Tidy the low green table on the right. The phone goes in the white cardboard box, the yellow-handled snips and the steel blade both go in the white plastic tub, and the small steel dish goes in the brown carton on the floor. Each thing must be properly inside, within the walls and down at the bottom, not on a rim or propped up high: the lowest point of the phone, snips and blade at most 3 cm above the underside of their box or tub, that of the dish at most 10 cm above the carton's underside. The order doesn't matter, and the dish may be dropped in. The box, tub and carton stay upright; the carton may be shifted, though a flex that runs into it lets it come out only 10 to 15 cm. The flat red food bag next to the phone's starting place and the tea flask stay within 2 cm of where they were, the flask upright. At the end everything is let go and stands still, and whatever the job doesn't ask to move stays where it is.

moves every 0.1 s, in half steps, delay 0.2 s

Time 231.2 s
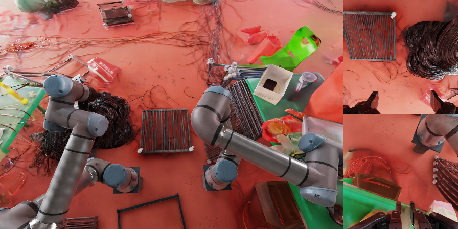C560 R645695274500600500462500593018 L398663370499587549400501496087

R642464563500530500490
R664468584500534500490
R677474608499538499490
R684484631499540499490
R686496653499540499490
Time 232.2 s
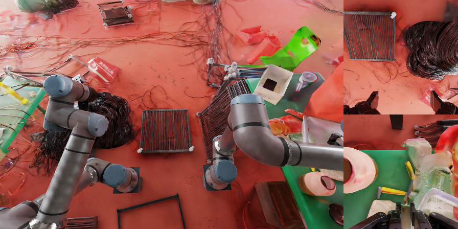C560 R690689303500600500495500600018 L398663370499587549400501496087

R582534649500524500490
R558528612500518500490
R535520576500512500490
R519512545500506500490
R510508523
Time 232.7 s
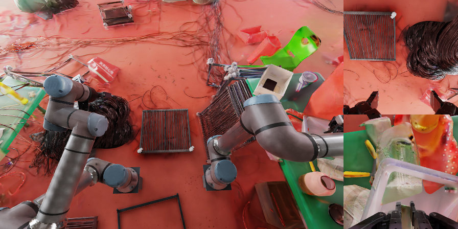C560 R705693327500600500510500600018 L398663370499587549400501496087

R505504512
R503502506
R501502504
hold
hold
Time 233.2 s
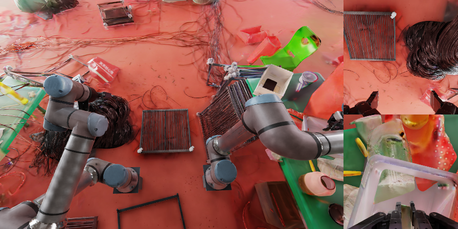C560 R707694331500600500512500599018 L398663370499587549400501496087

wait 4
R503528500
R506590500
R503648500
R500662500
R497630500
R496586498
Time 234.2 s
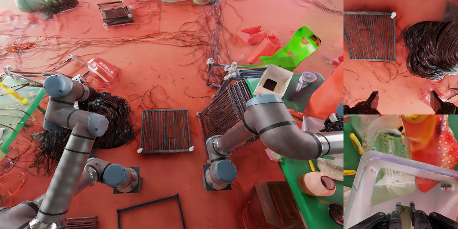C560 R708703332500600500512500599018 L398663370499587549400501496087

R496546498
R497522500
R499508499
hold
R500494500
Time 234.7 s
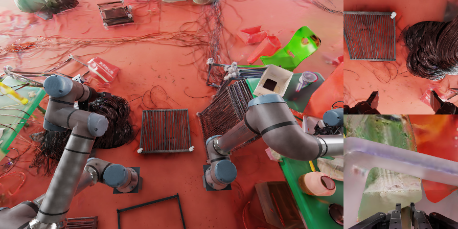C560 R707716332500600500512500599018 L398663370499587549400501496087

R500492500
R500492500
R500492500
R501492499
R503492500
R503492500
R501494499
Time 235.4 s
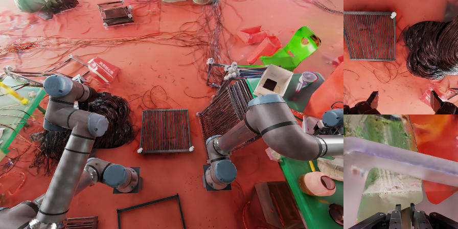C560 R707717331500600500512500599018 L398663370499587549400501496087

R500496500
R500496500500500500521
R500496500500500500521
R500496500500500500521
R500496500500500500521
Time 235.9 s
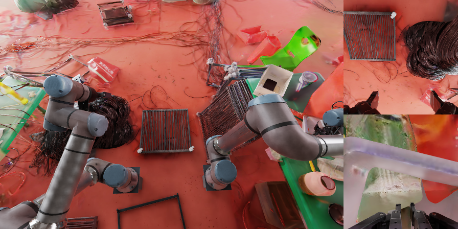C560 R707717332500600500512500599018 L398663370499587549400501496087

R500484500500500500519
R500472500
R500462500
R500454500
R500450500
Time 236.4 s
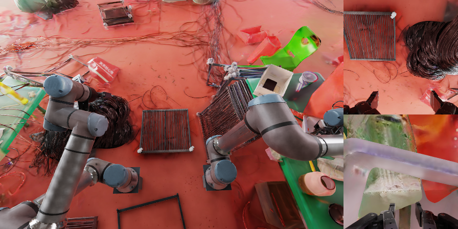C560 R707715332500600500512500599038 L398663370499587549400501496087

R500448500
R500448500
R500458500
R500458500
R500456500
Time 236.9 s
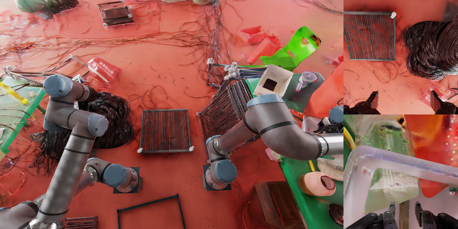C560 R707708332500600500512500599038 L398663370499587549400501496087

R500452500
R500450500
R500448500
R500448500
R500448500
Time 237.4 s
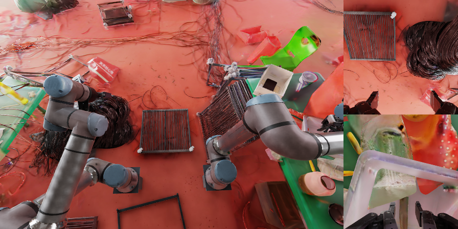C560 R707702332500600500512500599038 L398663370499587549400501496087

R500458500
R500470500
R500480500
R500488500
R500492500
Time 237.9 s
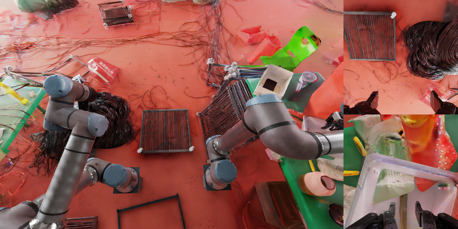C560 R708696332500600500512500599038 L398663370499587549400501496087

R500496500
R500496500
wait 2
R500496500500502500500
R507492502500508500500
R517482507500518500500
R529474512500530500500
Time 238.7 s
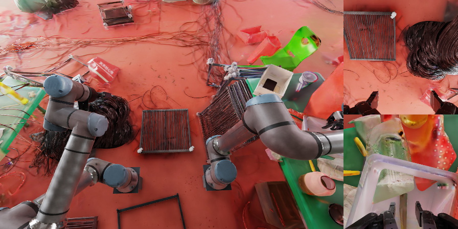C560 R708694332500600500512500599038 L398663370499587549400501496087

R542468516500542500500
R550460520500554500500
R558452523500564500500
R562448528500572500500
R565444530500576500500
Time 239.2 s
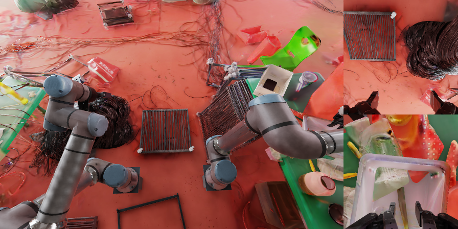C560 R712690333500600500529500596038 L398663370499587549400501496087

R565444530500580500500
R563444532500582500500
R559448533500582500500
R555452531500580500500
R548456530501574501500
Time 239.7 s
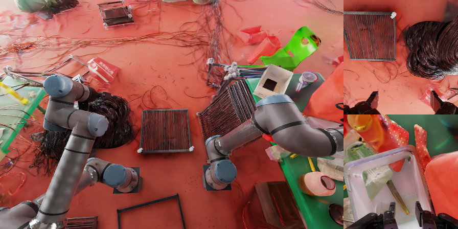C560 R722681337501600500564500577038 L398663370499587549400501496087

R541462528501568501500
R534470523501558501500
R527478519500548500500
R519486515500536500500
R512492511500522500500
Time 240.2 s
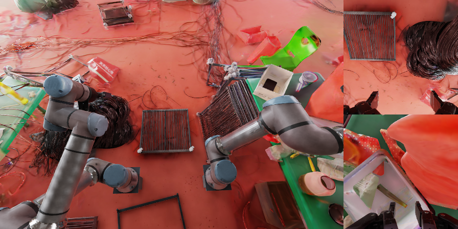C560 R729674342501600500588499548038 L398663370499587549400501496087

R508498506499514501500
R505502503499506501500
R504504502
R501504501
R501504501
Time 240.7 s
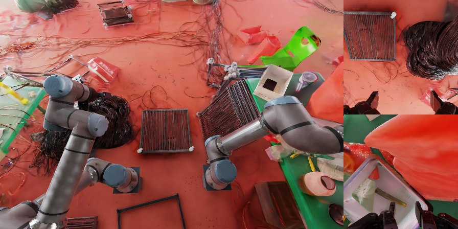C560 R731672343501600500593499537038 L398663370499587549400501496087

R501504501
R501504501
R501506501
R501506501
R501506499
R501506499
R501506499
R501506499
R499504511500500500462
R497502524500500500462
R494500535500500500462
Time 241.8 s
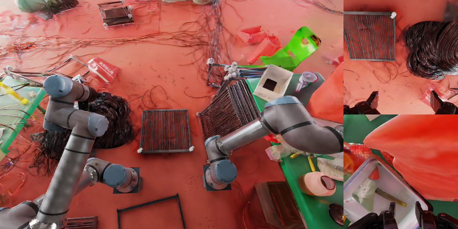C560 R731672343501600500593500537038 L398663370499587549400501496087

R492498545
R492496536500500500471
R491496538500500500486
R492496539
R491496543
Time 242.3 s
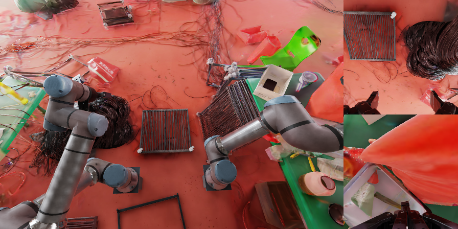C560 R730672348501600500593500537000 L398663370499587549400501496087

R490496546
R492496536
R489498536
R485498537
R482500540
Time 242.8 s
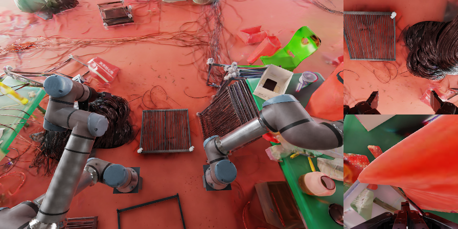C560 R729671354501600500593499537000 L398663370499587549400501496087

R479500540
R477500540501504501500
R475500541501508501500
R475500538501510501500
R471500539500512500500
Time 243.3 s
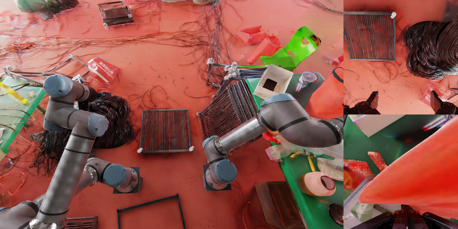C560 R726671359501600500593500537000 L398663370499587549400501496087

R471498539500514500500
R472496538500514500500
R474496537500514500500
R475496535500514500500
R477496534500512500500
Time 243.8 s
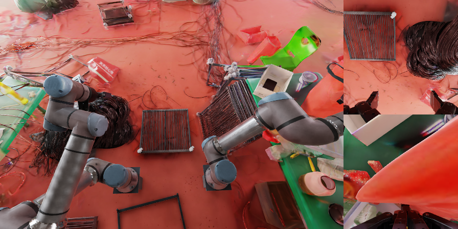C560 R722671365500600500595500531000 L398663370499587549400501496087

R480496531500512500500
R483496529500510500500
R483496526500510500500
R484496525500508500500
R487498522501508499500
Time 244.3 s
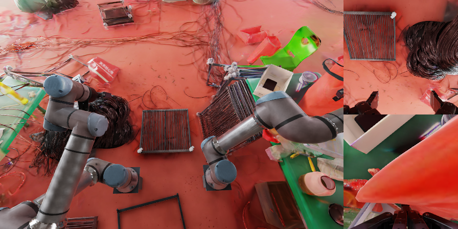C560 R720671370500600500597500524000 L398663370499587549400501496087

R489498521500506500500
R489498518501506499500
R491498516
R492498515
R492496515500504500500
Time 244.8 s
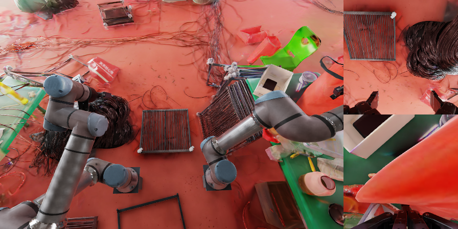C560 R718671372500600500598500521000 L398663370499587549400501496087

R492496512
R492496512500504500500
R494498511
R494500511
R495502510500504500500
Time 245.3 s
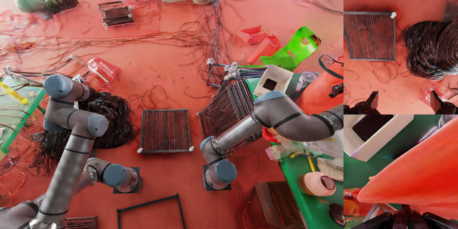C560 R717671374500600500598500519000 L398663370499587549400501496087

R495502510
R495502510
R497502511
R497502511500502500500
R497502511
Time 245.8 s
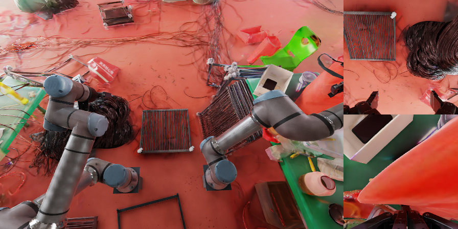C560 R716671376500600500599500517000 L398663370499587549400501496087

R498502510500504500500
R497500508
R497500508
R498500507
R497500505
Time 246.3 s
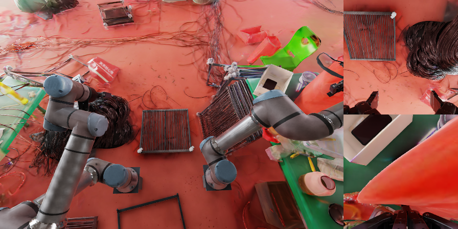C560 R716671377500600500599500516000 L398663370499587549400501496087

R498500504
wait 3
R497502511500504500500
R492502521500506500500
R490502528500510500500
R487502533500512500500
R489500526500510500500
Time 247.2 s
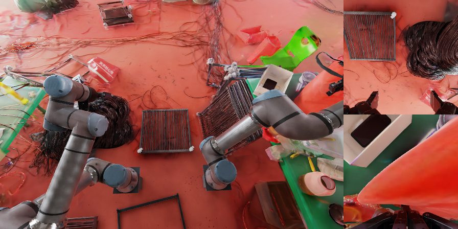C560 R715671378500600500599500514000 L398663370499587549400501496087

R492500518500506500500
R495500510
R497500505
R500502494
R502502485
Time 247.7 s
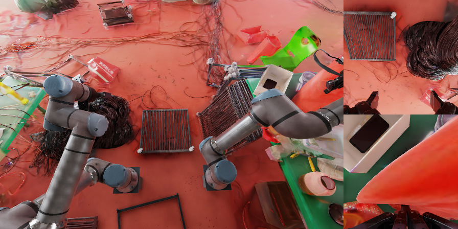C560 R713671382500600500600500510000 L398663370499587549400501496087

R503502476
R503500473
R502494472
R501494475500500500536
R501496475500500500536
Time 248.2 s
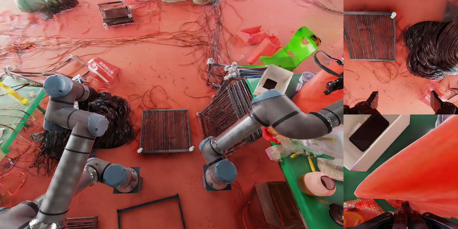C560 R714671380500600500600500510000 L398663370499587549400501496087

R501496477500500500536
R501496477500500500536
R501496480500500500527
R502496482501500499511
R502496485
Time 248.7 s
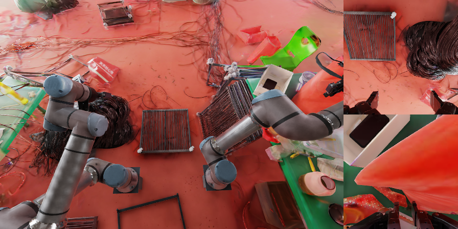C560 R714671376500600500600500510030 L398663370499587549400501496087

R501496486
R499496487
R501496489
R501496489
R501496489
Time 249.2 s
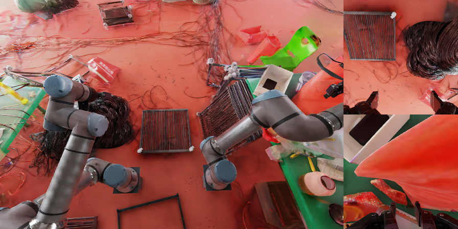C560 R714671374500600500600500509036 L398663370499587549400501496087

R501496489
R499496490
R500496492
R500496492
R500496492
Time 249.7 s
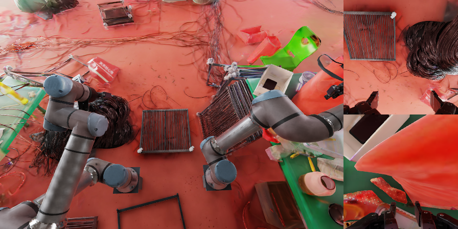C560 R714671373500600500600500509036 L398663370499587549400501496087

R500496492
R501494489
R500494492
R499496493
R499496496
